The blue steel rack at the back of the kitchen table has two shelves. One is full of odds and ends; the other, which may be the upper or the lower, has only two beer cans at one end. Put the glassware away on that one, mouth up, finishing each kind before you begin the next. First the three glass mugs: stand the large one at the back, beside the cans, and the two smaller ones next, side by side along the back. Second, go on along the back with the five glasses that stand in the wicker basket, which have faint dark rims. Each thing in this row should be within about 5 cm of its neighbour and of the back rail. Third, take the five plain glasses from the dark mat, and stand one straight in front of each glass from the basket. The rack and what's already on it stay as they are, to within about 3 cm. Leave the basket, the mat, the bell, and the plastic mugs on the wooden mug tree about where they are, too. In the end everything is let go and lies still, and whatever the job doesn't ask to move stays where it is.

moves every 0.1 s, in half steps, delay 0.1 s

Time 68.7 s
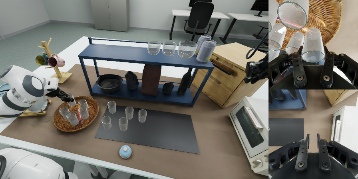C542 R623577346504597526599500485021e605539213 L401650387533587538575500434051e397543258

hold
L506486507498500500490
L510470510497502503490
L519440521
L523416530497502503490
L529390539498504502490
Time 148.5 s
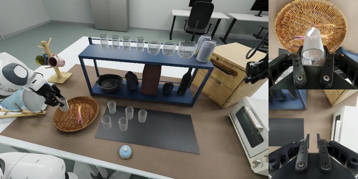C542 R623577346504597526599500485021e605539213 L398639373538592512530501404052e402543254

L545408568501472494490
L548408570501470494490
L548404570501468494490
L550400571501466494490
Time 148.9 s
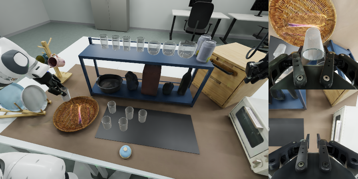C542 R623577346504597526599500485021e605539213 L403626382535592519544502410052e404542254

L552392569500466492490
L552386569500464492490
L553378566500464492490
L555372566501462494490
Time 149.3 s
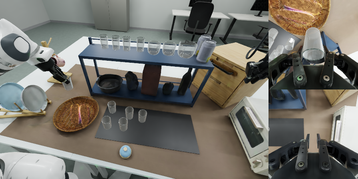C542 R623577346504597526599500485021e605539213 L409608391531591526560502420052e406542255

L554368562499462494490
L552368561499464494490
L544378564497464497490
L538388572498464498490
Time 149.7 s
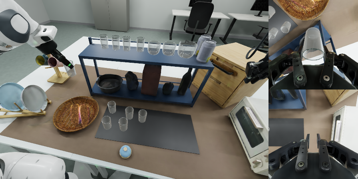C542 R623577346504597526599500485021e605539213 L418585397527590533576501435052e408541257

L533410579496466499490
L531428586496470499490
L528446592496472499490
L528456600496472499490
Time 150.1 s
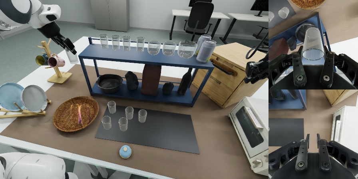C542 R623577346504597526599500485021e605539213 L423573404522590537584501446052e410540262

L527464607496474499490
L528470611498474498490
L527480617498474498490
L525486619498476498490
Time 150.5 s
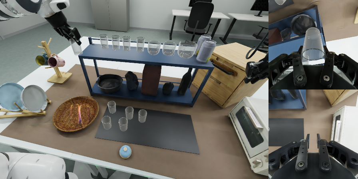C542 R623577346504597526599500485021e605539213 L427566417516590540592501461052e412539275

L526494623498476498490
L527498625498476498490
L527506625498476498490
L529510625498478498490
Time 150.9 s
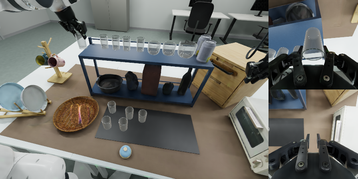C542 R623577346504597526599500485021e605539213 L430564429512590541596501472052e414539286

L523512597498486498490
L524516591498488498490
L522520583498488500490
L521518571500490500490
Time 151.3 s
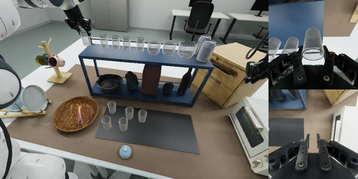C542 R623577346504597526599500485021e605539213 L432565440507591542598501481052e415542298

L524526566500492500490
L525530558
L523530550500496498490
L522532544
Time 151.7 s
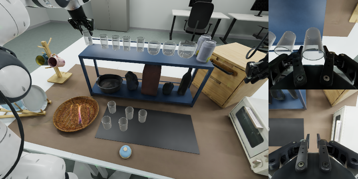C542 R623577346504597526599500485021e605539213 L433567445506591541599501485052e416543303

L519530541
L520530537
L520530535
L519532533
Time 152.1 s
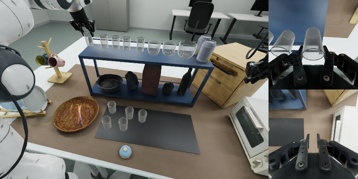C542 R623577346504597526599500485021e605539213 L433569446505591540599500487052e416544305

L519530531
L519530531
L518528529
L518526529
